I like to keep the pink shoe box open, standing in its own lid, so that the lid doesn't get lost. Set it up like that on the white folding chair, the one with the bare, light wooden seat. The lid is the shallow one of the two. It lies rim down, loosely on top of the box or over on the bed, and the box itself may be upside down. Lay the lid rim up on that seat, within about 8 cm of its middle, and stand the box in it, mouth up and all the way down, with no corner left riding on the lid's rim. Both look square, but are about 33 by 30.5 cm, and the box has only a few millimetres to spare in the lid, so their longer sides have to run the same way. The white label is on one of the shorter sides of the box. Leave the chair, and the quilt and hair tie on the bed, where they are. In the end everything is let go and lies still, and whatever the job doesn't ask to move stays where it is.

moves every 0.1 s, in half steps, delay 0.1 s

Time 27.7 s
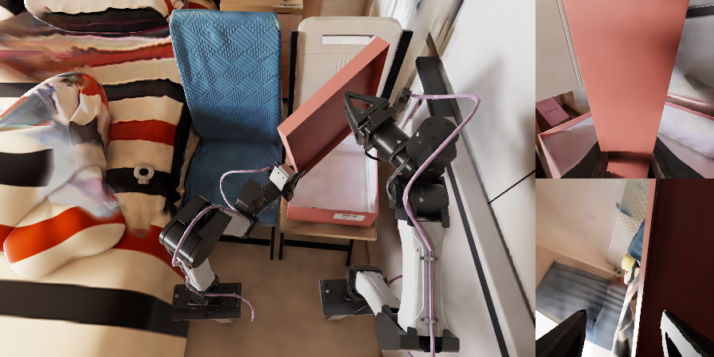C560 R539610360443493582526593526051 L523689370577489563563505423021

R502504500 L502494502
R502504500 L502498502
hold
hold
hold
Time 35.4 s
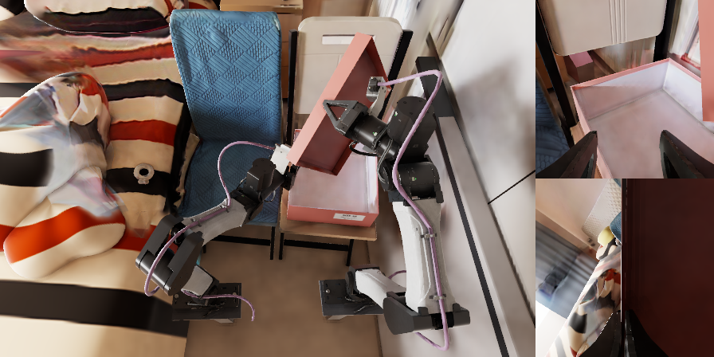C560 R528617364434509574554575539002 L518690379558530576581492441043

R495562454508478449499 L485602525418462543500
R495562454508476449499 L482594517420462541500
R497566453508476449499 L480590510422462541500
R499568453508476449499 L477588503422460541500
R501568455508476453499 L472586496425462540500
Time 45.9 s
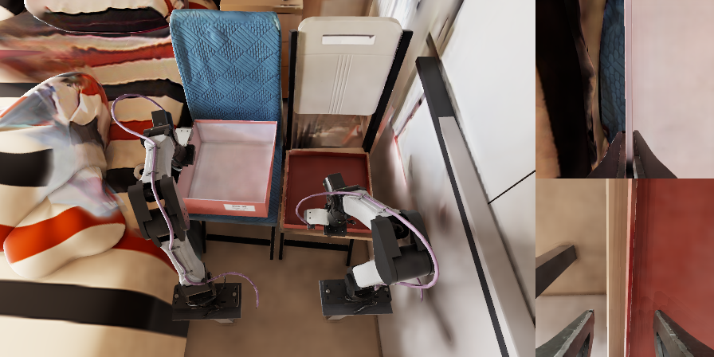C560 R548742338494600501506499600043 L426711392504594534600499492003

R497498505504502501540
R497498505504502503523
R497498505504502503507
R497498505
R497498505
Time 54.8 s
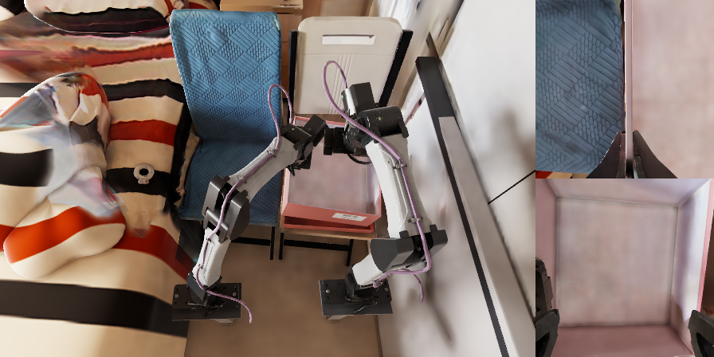C560 R551667370503590544600500493088 L515702384492590542599513490003

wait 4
L502502500
L504506501
L504518501
L506532501500498500497
L507546497
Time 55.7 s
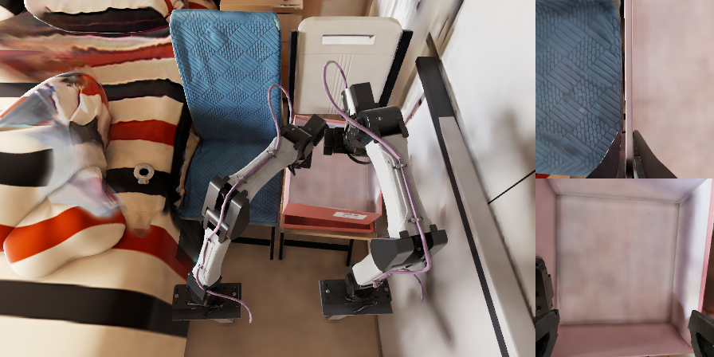C560 R551667370503590544600500493088 L515702385493590544599512490003

L504554493
L507546487
L511534484
L514526482499500496497
L511516488
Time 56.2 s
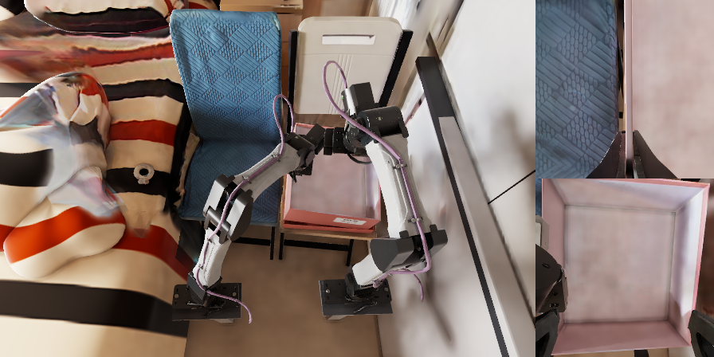C560 R551667370503590544600500493088 L517710383492590542599513490003

L502510492
L499502494
L499500494
L498500491
L498500491
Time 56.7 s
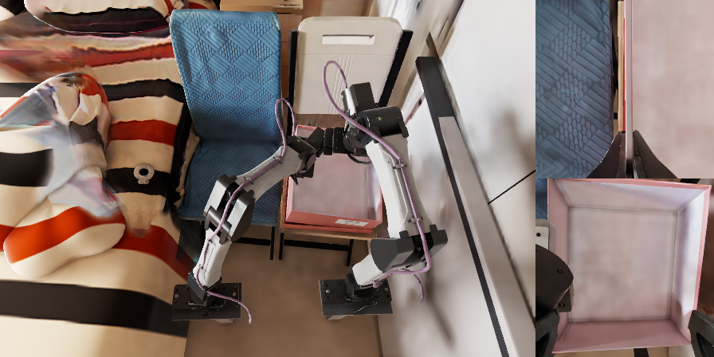C560 R551667370503590544600500493088 L518712382493590543599512491003

L498498491
L497494493
L497492495
L498492498
L498492498
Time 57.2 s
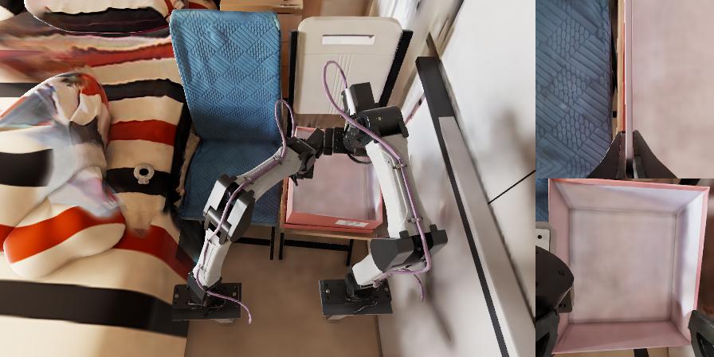C560 R551667370503590544600500493088 L518713382493590542599512491003

L498492498
L498494498
hold
hold
hold
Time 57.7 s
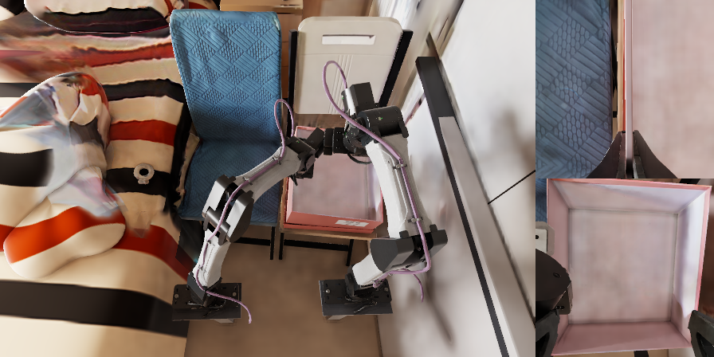C560 R551667370503590544600500493088 L518712381494590542599511491003

hold
L498508500
L498514500498500498497
L498532500495500495497
L498542502492500490497
L502542502492500490497
L501538504492500490497
L503532507496500491497
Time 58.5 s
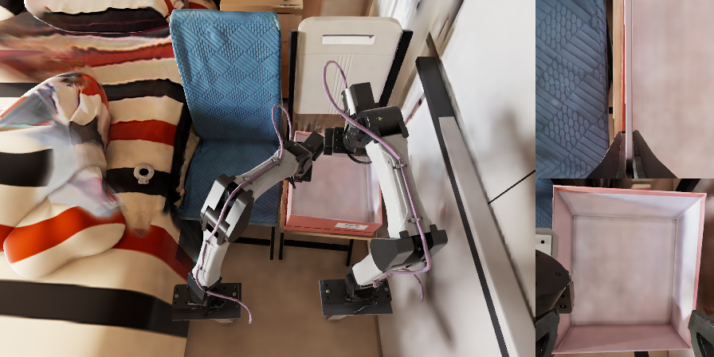C560 R551667370503590544600500493088 L517717380496592539599508491003

L503532507495500493497
L503530507495500493497
L503528507497500493497
L503530507497500493497
L503532507497500495497
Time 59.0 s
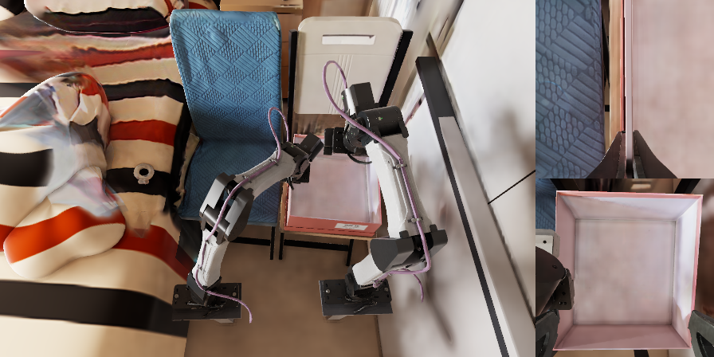C560 R551667370503590544600500493088 L517721380500593536599504491003

L503524507
L503520507
L503518507
L503518507
L501518506
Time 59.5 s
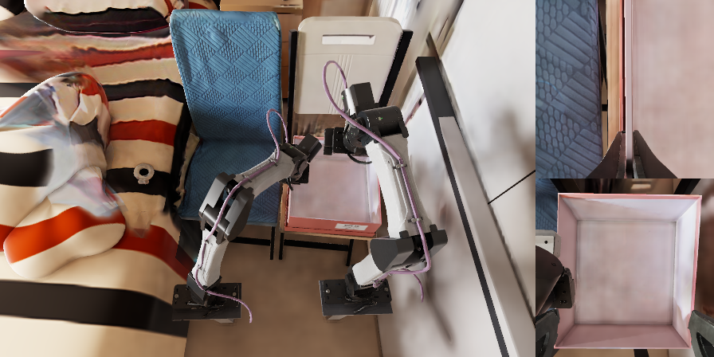C560 R551667370503590544600500493088 L517722380501594535600502491003

L501516506
L501516506
L501512504
L501512504
L500512502
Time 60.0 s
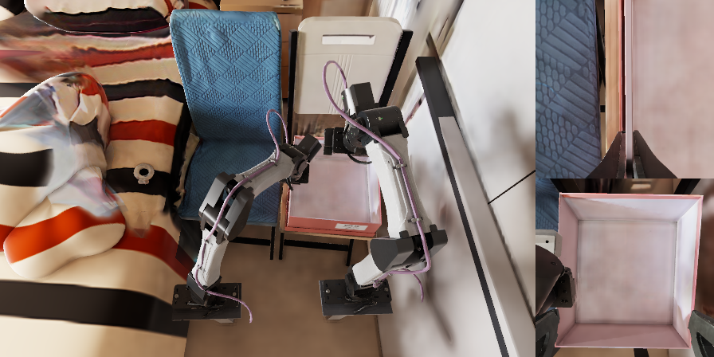C560 R551667370503590544600500493088 L517723381503594535599501490003

L500510502
L498508502
L498508500
L498506500
L498506500
L498506500
L498506500
L498504500
hold
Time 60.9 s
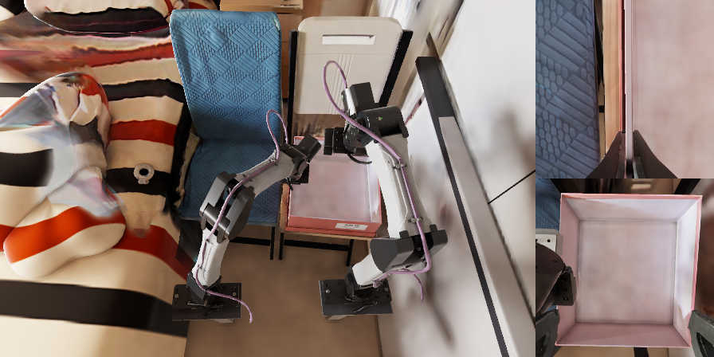C560 R551667370503590544600500493088 L517724381503594535599501490003

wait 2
L498502500498500500533
L498502500498500500533
L496500497498500502524
L493494493
L493492493
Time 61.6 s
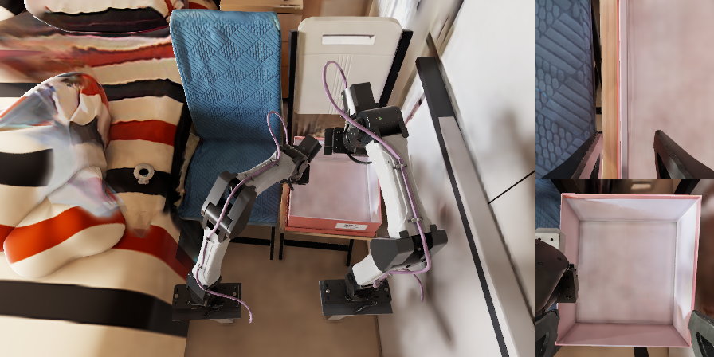C560 R551667370503590544600500493088 L518725382503594535600500490035

L493492493
L495492493
L496478491
L496464489
L488432477
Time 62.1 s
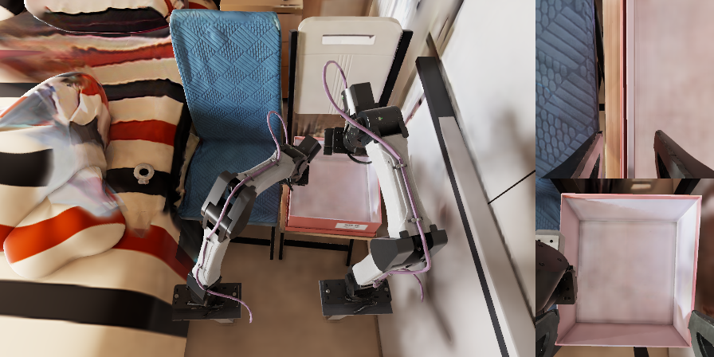C560 R551667370503590544600500493088 L517725381501594533600502490035

L482402466
L462376458
L446368452505500495500
L433382450
L425400448
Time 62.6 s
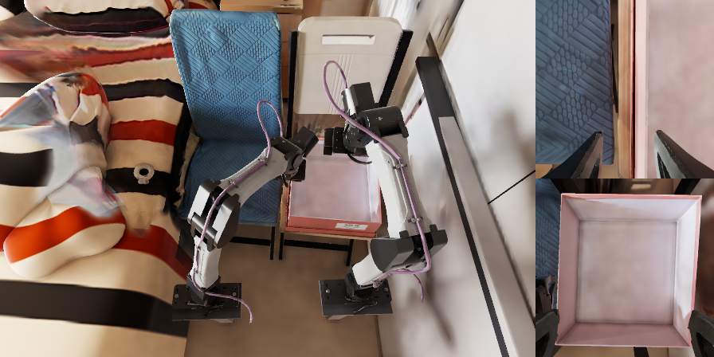C560 R551667370503590544600500493088 L512707375503593536600500491035

L431436457495500503500
L444460464493502505500
L469484473493506505500
L485494483493506503500
L494496489496506501500
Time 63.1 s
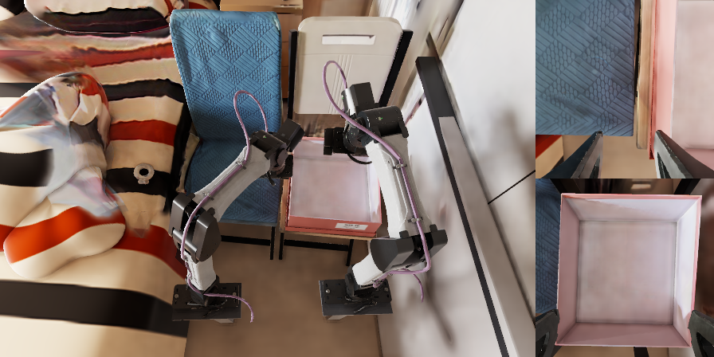C560 R551667370503590544600500493088 L502695370502593536600501493035

L497494493
L499494496
L500492498
L500492498
L500492498
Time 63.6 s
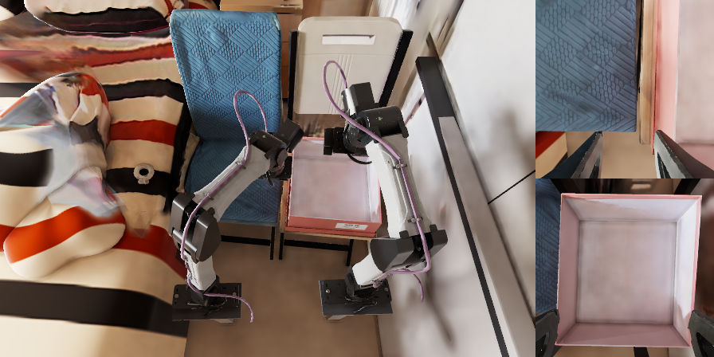C560 R551667370503590544600500493088 L501696369501594534600502491035

L500492498
L500494498
hold
hold
hold
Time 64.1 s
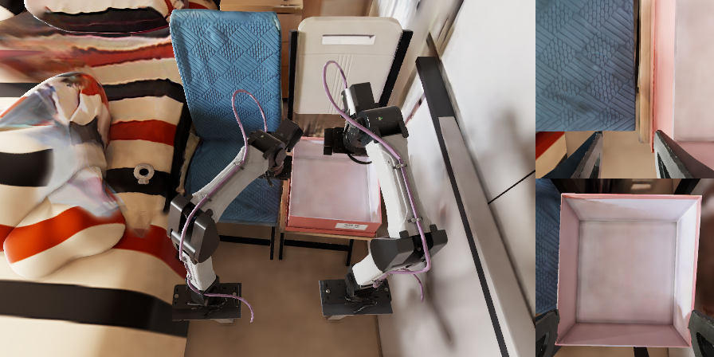C560 R551667370503590544600500493089 L501694368503594534600501490035

hold
hold
hold
hold
hold
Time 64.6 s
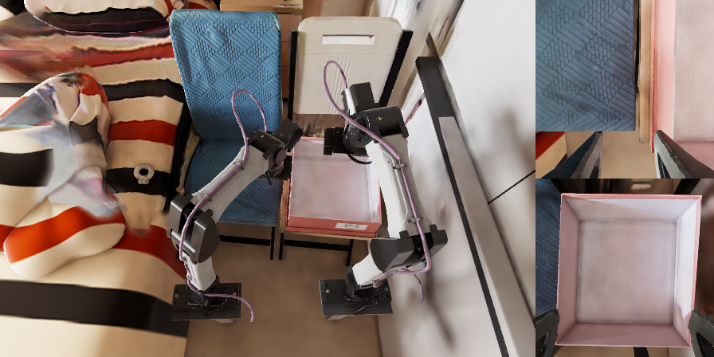C560 R551667370503590544600500493089 L501694368503594534600501490035

hold
hold
hold
hold
hold
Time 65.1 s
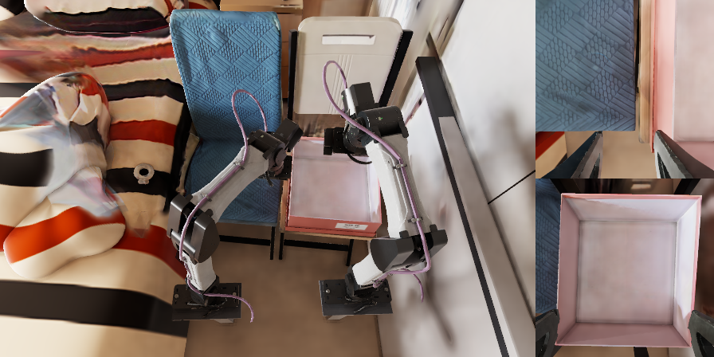C560 R551667370503590544600500493089 L501694368503594534600501490035

hold
hold
hold
hold
hold
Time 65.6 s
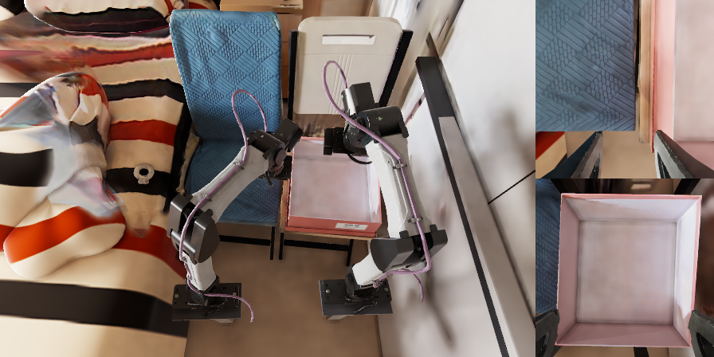C560 R551667370503590544600500493089 L501694368503594534600501490035

done
